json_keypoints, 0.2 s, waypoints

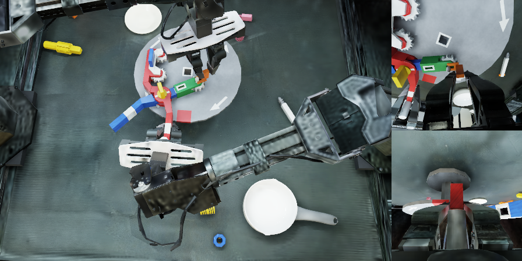R -34 39 124, 72 -5 -70, 6 100 -1, 12. L 73 -36 163, -13 -6 -99, 41 -91 0, 12. Camera -263 -23 776, 33 1 -95, 2 -100 0
{"right": {"points": [-119.9, 45.2, 207.2, -34.9, 23.0, 123.9, -32.8, 55.0, 123.6]}, "left": {"points": [88.5, -29.0, 281.9, 79.5, -51.2, 163.2, 66.4, -21.6, 163.0]}}

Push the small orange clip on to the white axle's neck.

{"right": {"points": [-119.9, 45.3, 207.1, -34.5, 29.3, 123.8, -33.2, 49.3, 123.7]}, "left": {"points": [84.2, -23.8, 280.1, 72.5, -39.9, 161.4, 64.5, -21.6, 161.4]}}
